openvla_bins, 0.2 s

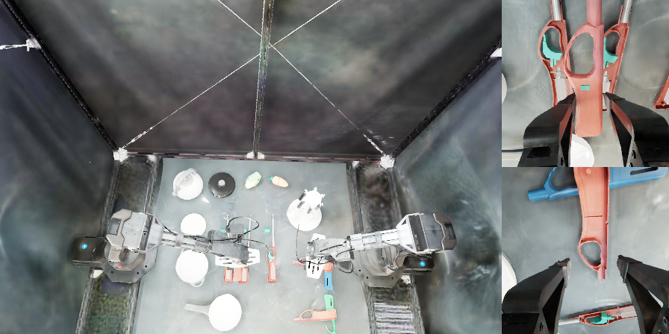R 222 345 1181, 5 43 90, -24 88 -41, 47. L -48 353 1158, -3 43 90, 100 -4 5, 29. Camera 1264, 3 -42 -91

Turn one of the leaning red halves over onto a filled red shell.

128 128 128 128 127 128 191 126 128 129 128 128 128 74
